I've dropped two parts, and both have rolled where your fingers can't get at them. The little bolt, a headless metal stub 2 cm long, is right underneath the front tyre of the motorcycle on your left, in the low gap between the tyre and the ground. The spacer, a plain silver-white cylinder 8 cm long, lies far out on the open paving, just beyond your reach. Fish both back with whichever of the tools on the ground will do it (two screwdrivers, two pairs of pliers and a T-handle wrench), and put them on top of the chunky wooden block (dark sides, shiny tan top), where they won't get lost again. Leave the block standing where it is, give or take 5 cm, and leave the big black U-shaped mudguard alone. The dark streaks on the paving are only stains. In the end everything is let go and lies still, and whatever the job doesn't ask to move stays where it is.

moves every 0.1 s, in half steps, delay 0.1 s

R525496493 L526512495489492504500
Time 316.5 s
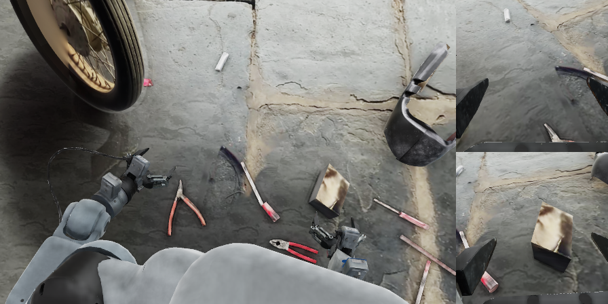C573 R581743274513558580598502482101e561666130 L456740318545559567584499445101e400661187

R550494487 L551524493479482507500
R566492482 L576516495479482505492
R563494480 L577516497479482505492
R563494480 L575516497479482505490
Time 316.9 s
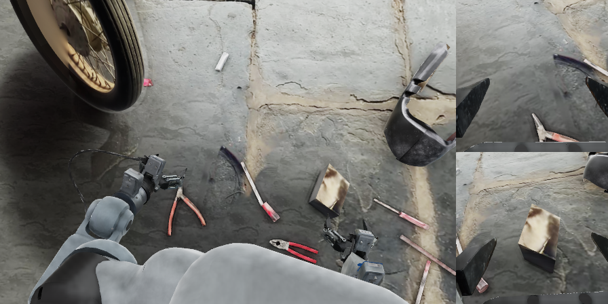C573 R590742272513558581598503482101e565664129 L464747316533571562590496457097e406668188

R566494482 L575516497479482505494
R566496482 L573516498479482505493e481546593
R565496480 L575518497479482505495e415526660
R565496480 L568528487474484511493e446536662
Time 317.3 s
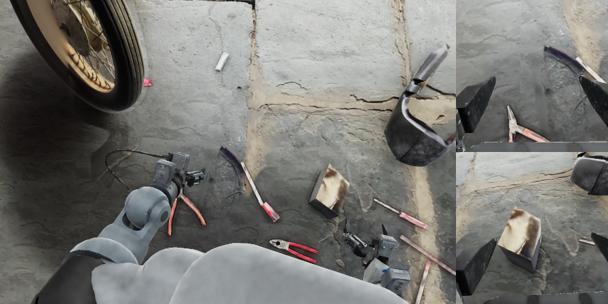C573 R603740269513558581598503482101e570661127 L477751315521582554596493472088e414681197

R565494480 L573534479472482512495e511556631
R565494480 L574532483475480508493e557564592
R565496480 L574528487480480503495
R565496480 L565530486480480503494
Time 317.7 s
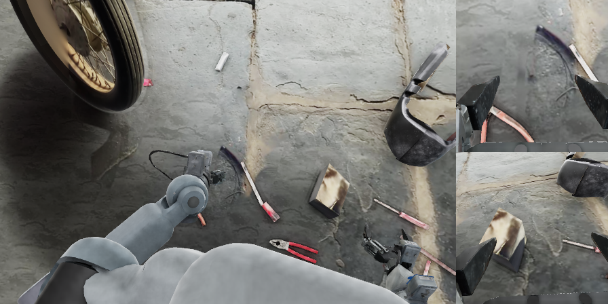C573 R615739265513558581598503483101e575659127 L490757312509591540599496488080e415691220

R565496480 L563532480480478503500e587544532
R565494480 L559530482481476500494e574532536
R565494480 L559530480483478500495
R565496480 L557532476483476500493
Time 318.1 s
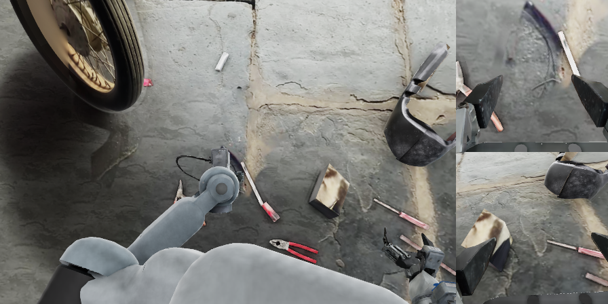C573 R628737262513558581598503483101e580657127 L502764307502596527600496505073e433699225

R567496479 L557534470483476500495e560516528
R568494481 L555534469482474498494e542510536
R568494483 L552534472485476499500
R541496490 L555532469487476498494
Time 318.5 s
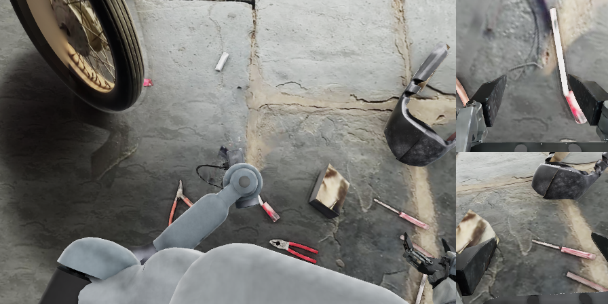C573 R640736258513558580598503483101e584656128 L514770302500599515597496524066e446703228

R515500495 L553534463484472497500
L546538461484472497494
L545534465484474497500
L547528469487476498495
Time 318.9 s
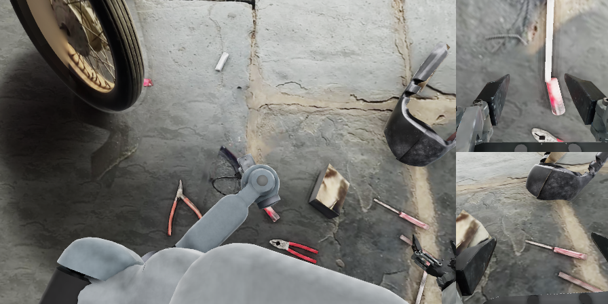C573 R644736257513558580598502482101e586655129 L525777294502600505590496544060e459703227

L538524474489480499500
L531520479492486501500
L518512490496492501500e490500537
L514510491496494499500e489500536
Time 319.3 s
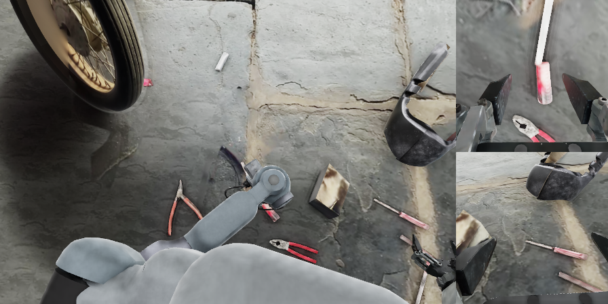C573 R644735257513558580598502482101e586655129 L533781289503600498583499556056e460704233

L509510495497494499500
L514510493497494499500
L514510491496494499500e493498530
L512508492496494499500e485498541
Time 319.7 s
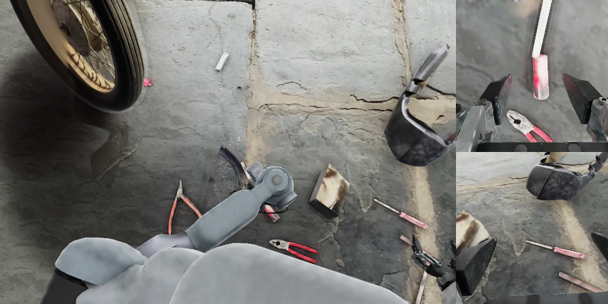C573 R644736257513558580598502482101e586655129 L536783286504600495580500560056e460704237

L505508502501494502500
L509508497500494500500
L512506492497496499500e491498530
L507504496e488496532
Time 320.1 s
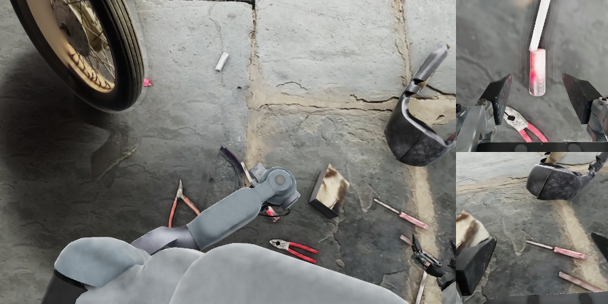C573 R644736257513558580598502482101e586655129 L538784285505600493577500563056e459704241

L496502508
hold
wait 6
L501526502500500500491
L503552503500502500491
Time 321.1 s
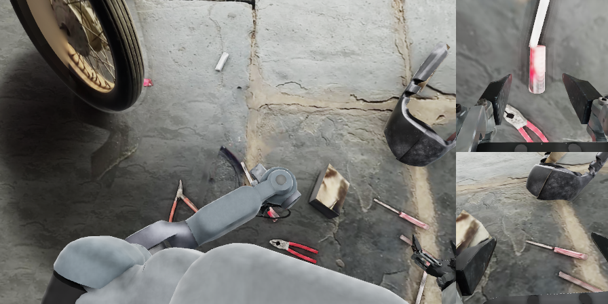C573 R644736257513558580598502482101e586655129 L538785285505600494577500564055e457703245

L501560497499502503491e502496529
L503554497499502503495e498494539
L495548504
L494544500
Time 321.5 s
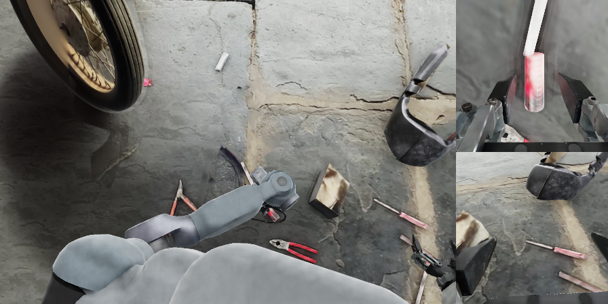C573 R644736257513558580598502482101e586655129 L539796286505600494578500563045e458703249

L499524496498500501460e498496518
L502506495497500499460e495496516
L499500504502502499468
L500500500500500500478
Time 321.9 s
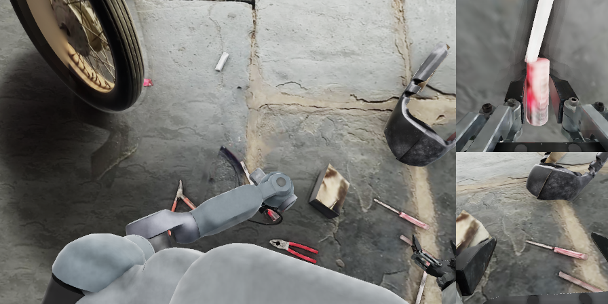C573 R644736257513558580598502482101e586655129 L539801286504600493578501563023e458702252

L500500500500500500478
L500500500500500500478
L498476501
L497452503
L491444518e467490539
L481448530e457484553
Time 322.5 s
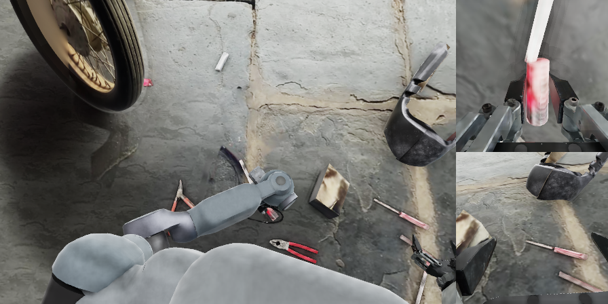C573 R644736257513558580598502482101e586655129 L537795286504600492578502563023e456702253

L483470529
L503486509
L507496496
L505496496
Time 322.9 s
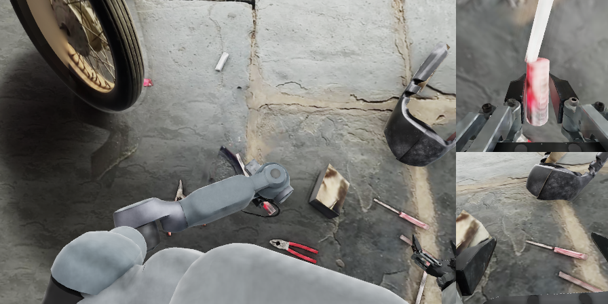C573 R644736257513558580598502482101e586655129 L534791290504600494578501563023e451700259

L505496496
L505496496
L503498497
L504498499
hold
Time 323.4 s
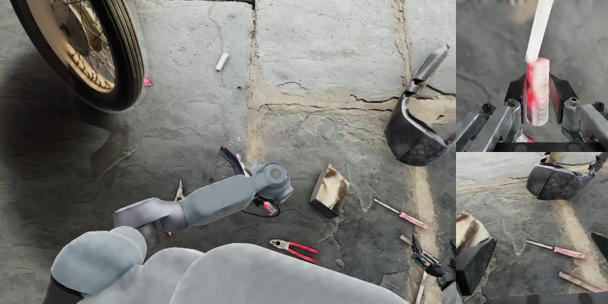C573 R644736257513558580598502482101e586655129 L534790290504600493578501563023e450700259

hold
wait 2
L479500520500506500490
L459502541500514500490
L442504558503514501490
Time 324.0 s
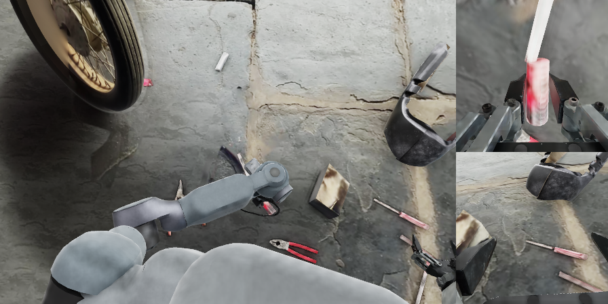C573 R644736257513558580598502482101e586655129 L533790291505600492580501560023e449699260

L446502559503514501490e456474551
L449502554500514500490e457472553
L445502561503516501490
L443504556503516501490
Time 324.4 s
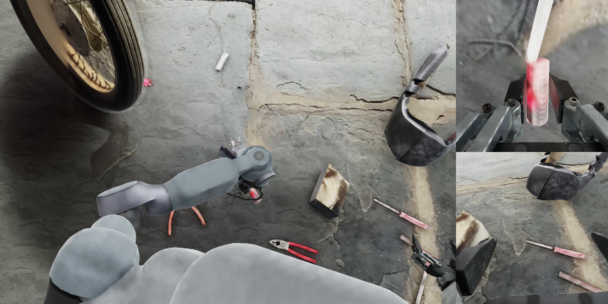C573 R644736257513558580598502482101e586655129 L523790302504600492586501550023e441695269

L444504553501514502490
L444504553501514502490
L445504555502514499490
L443504556500514500490e467472534
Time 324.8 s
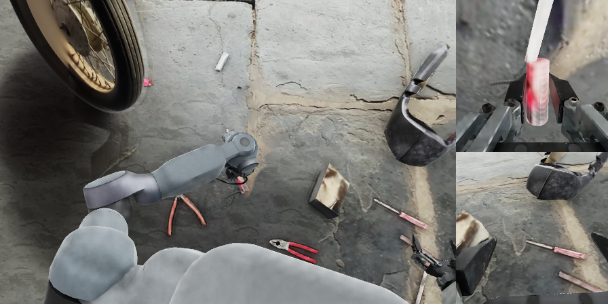C573 R644736257513558580598502482101e586655129 L513791312503600492592500540023e435691274

L441504556501514502490e472470535
L442502558503514503490
L442504552501514502490
L442504554500514500490
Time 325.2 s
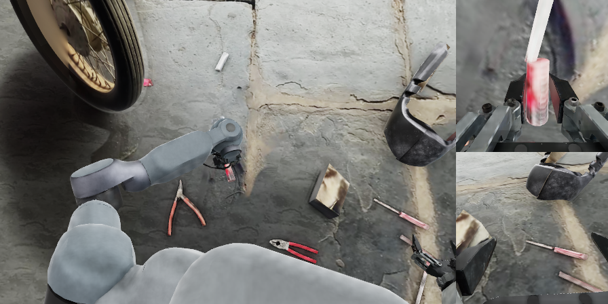C573 R644736257513558580598502482101e586655129 L502791322502600492596500529023e430686279

L441504556501514502490
L440504554501514502490
L442504554501514502490
L438504555501514502490
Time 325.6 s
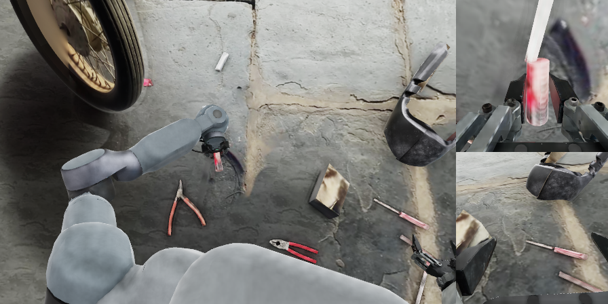C573 R644736257513558580598502482101e586655129 L492791332501600492598500517023e427682284

L440502554501514502490
L438502553501514502490e486464534
L438504553501514502490e488458540
L434502554501514504490
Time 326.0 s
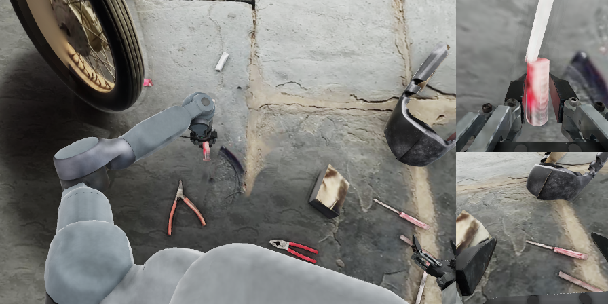C573 R644736257513558580598502482101e586655129 L483792342501600492600499506023e425676289

L436502554501514502490
L438502553501512502490
L429500558502514506490
L432504555499514504490e534416573
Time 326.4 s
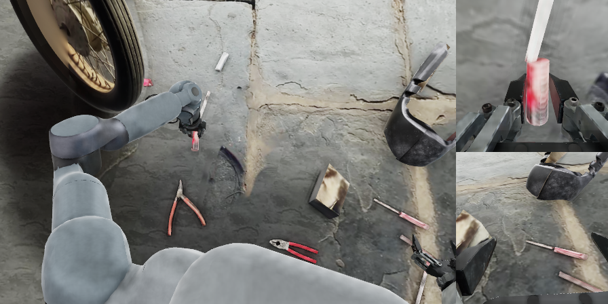C573 R644736257513558580598502482101e586655129 L473792352501600492600498495023e425665299

L430506554500514506490e549428563
L442516545503512508490
L457526529502506506490
L477532512
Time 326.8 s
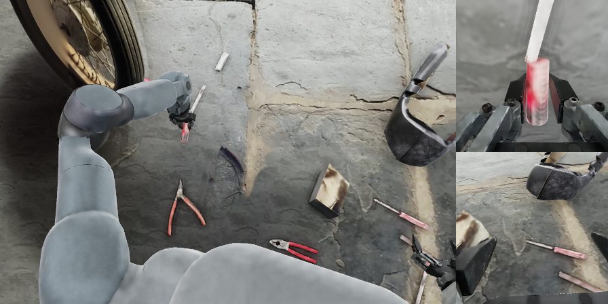C573 R644736257513558580598502482101e586655129 L465795360499600492599500486023e433655309

L484532508
L490520501501500502520
L489508499501500502520
L492500503500498500516
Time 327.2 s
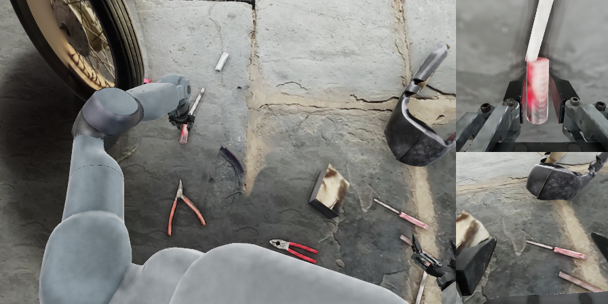C573 R644736257513558580598502482101e586655129 L463800361498600492599501486031e439657310

L492500503500498500505
L492500503
L494500500
L496500499
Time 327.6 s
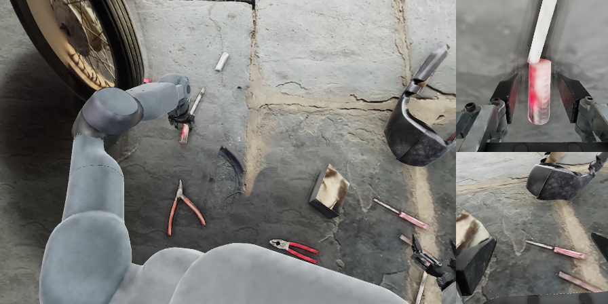C573 R644736257513558580598502482101e586655129 L463800361498600492599501486042e438657309

L496502495515500499500
L499502492528500497500
L506500475530502494500
L516498473531504492500
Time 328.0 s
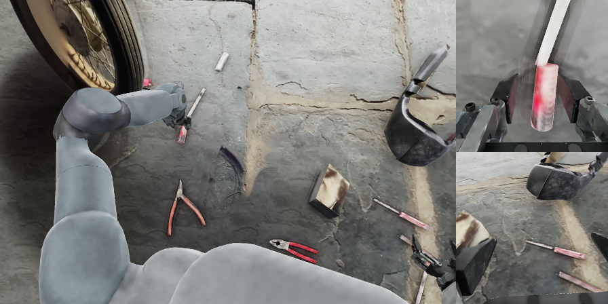C573 R644736257513558580598502482101e586655129 L460800363499600507599502488042e430654308

L513500470529504492500
L505504466528502495500
L505504471530502494500
L505504471530502494500
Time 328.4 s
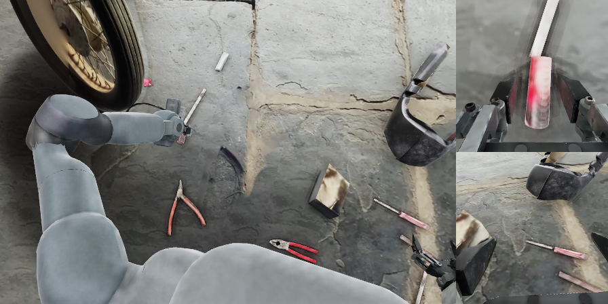C573 R644736257513558580598502482101e586655129 L461799360504595532599501487042e419653304

L499504473530500496500
L502504474530500496500
L500504475530500494500
L498504475530500494500e493542467
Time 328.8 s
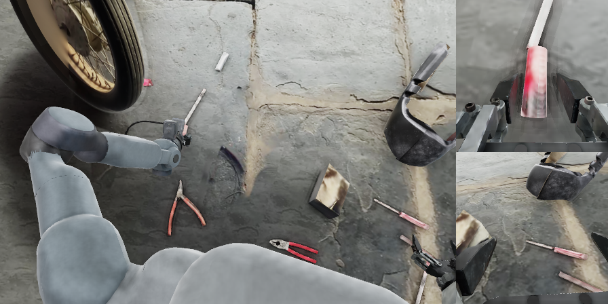C573 R644736257513558580598502482101e586655129 L461798358507584554599500487042e416658299

L500506475530502496500e498548463
L500506477530500496500
L497506486516498499500
L497506492
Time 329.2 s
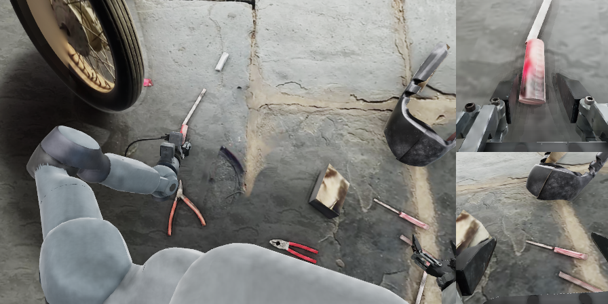C573 R644736257513558580598502482101e586655129 L461798353510570571599500486042e416666293

L498498505
L501498504e496504493
hold
L496502499
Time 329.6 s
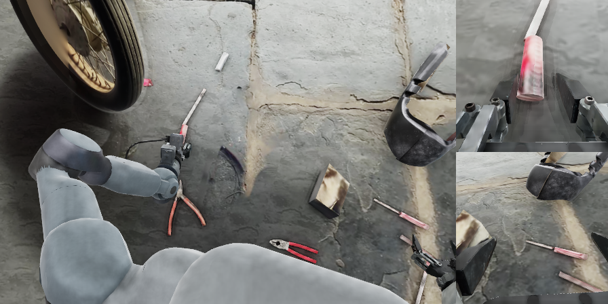C573 R644736257513558580598502482101e586655129 L462799353510569572599500486042e416667292

L496502499
hold
hold
hold
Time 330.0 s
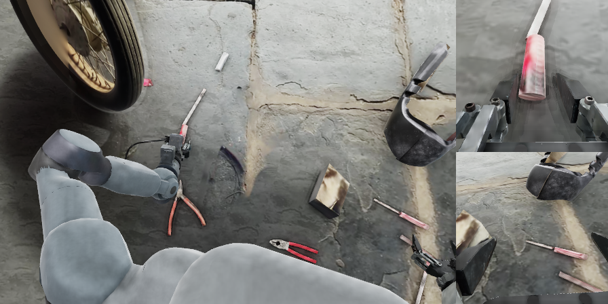C573 R644736257513558580598502482101e586655129 L461799353510569572599500487042e416667292

hold
hold
L498504505500508500500
L493508511500516500500
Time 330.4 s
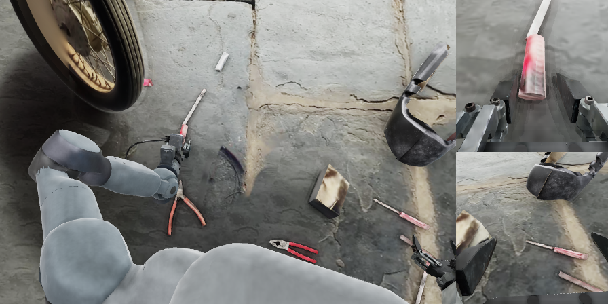C573 R644736257513558580598502482101e586655129 L462799353511569571599500485042e415667292

L489506510500510500460
L492504503500502500460e492506490
L503502497500500500471e495506491
L503502497500500500475
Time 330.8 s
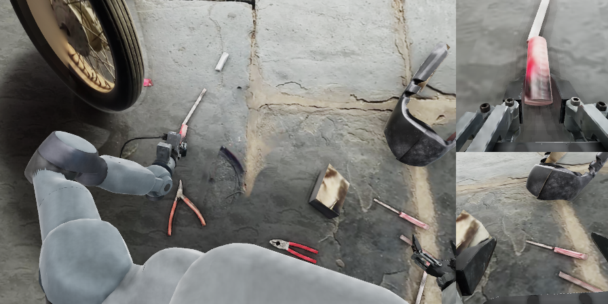C573 R644736257513558580598502482101e586655129 L460800355515569571598500480026e414667291

L503502497500500500475
L503502497500500500475
L503490514
L502478531
L500478557498500501490
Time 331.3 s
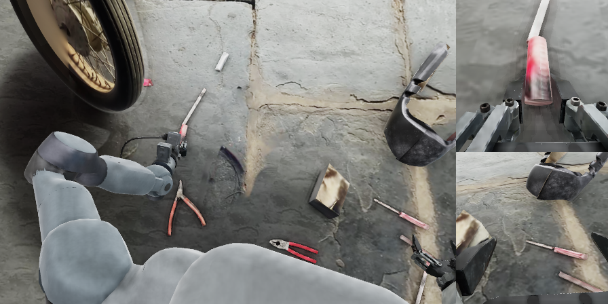C573 R644736257513558580598502482101e586655129 L460799356514569571598500480026e414667291

L502484573498498501490
L503486583e508504504
L511488581500498500490e513510502
L513494576
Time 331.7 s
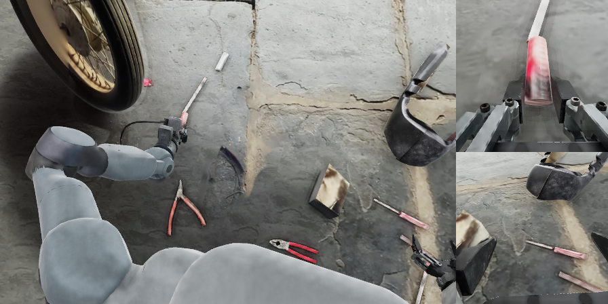C573 R644736257513558580598502482101e586655129 L461797369513571569598501480026e415666293

L522494575
L526490576502500499490
L526490576
L526490576
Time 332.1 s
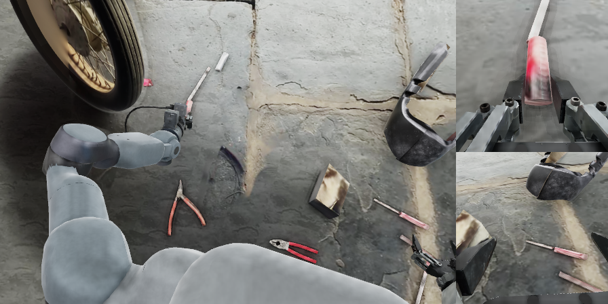C573 R644736257513558580598502482101e586655129 L465798382513572568598500481026e422668295

L530492574501500502490
L512492549
L509490545e525514498
L511496545e531518498
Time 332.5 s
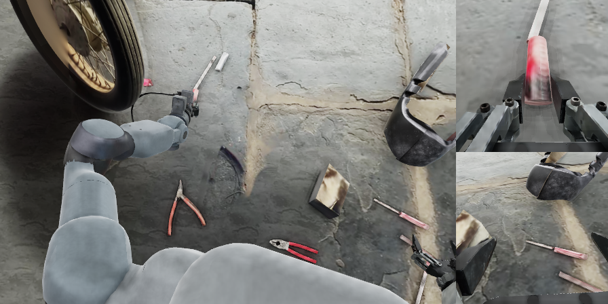C573 R644736257513558580598502482101e586655129 L470797393513573568598501480026e431670298

L520494546
L508494529
L503492527
L507496525
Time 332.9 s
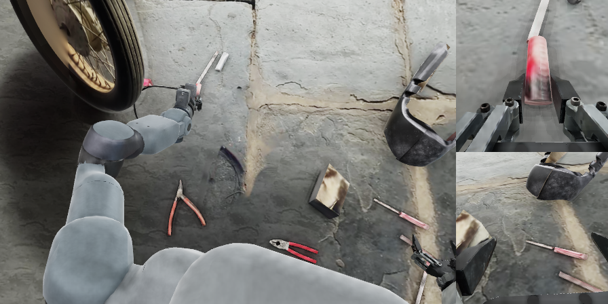C573 R644736257513558580598502482101e586655129 L473797399512573568598501481026e436673298

L514494527
L507492525
L501492523
L505494521
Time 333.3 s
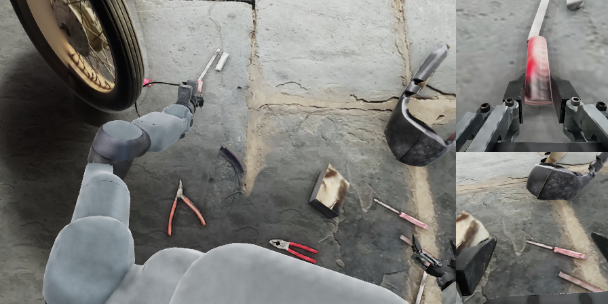C573 R644736257513558580598502482101e586655129 L474797402513573568598501480026e441674298

L509494520
L507494521
L501494515
L499494509
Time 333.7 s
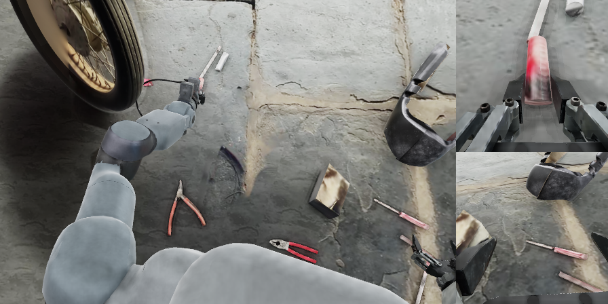C573 R644736257513558580598502482101e586655129 L476797405513573568598501480026e445675298

L500494506
L500494506
L500494506
L499496504
hold
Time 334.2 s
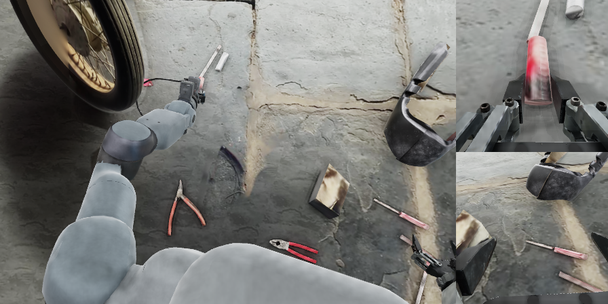C573 R644736257513558580598502482101e586655129 L476797405513572568598501481026e445675298

hold
L522500490
L548504479
L559504474497512499490
L552504474497522499490
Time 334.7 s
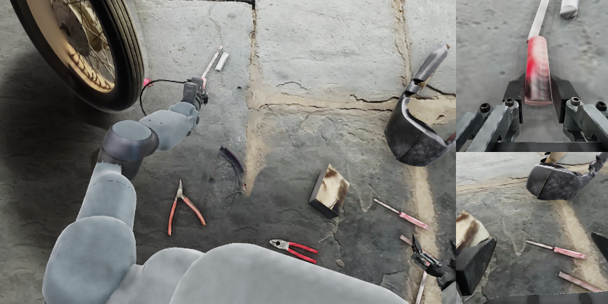C573 R644736257513558580598502482101e586655129 L480797403513572568598502480026e445675298

L529502480500524500490
L523502480500524500490
L524502477500526500490
L526500478500526500490
